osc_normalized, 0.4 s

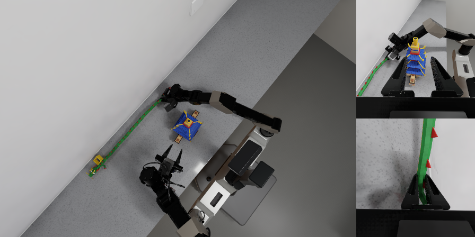R 601 -41 37, 65 49 -58, 71 -14 69, 15. L 318 133 365, 26 -93 -26, -96 -27 1, 45. Camera 294 142 1303, 11 -12 -99, -75 -67 0

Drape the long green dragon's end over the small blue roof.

[-0.003, -0.034, 0.030, 0.000, 0.000, 0.000, 1.00, 0.000, 0.000, 0.000, 0.000, 0.000, 0.000, 0.09]
